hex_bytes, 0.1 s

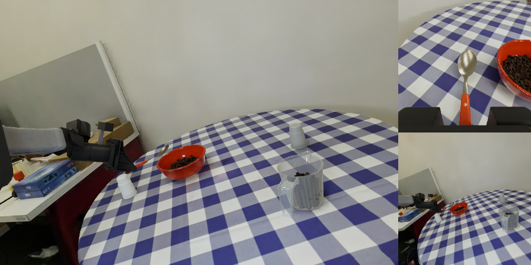R -331 293 724, 67 54 51, 61 -2 -79, 15. Camera 339, -10 31 95, 95 30 0

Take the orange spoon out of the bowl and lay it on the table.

7FC8097FD800800800FFF
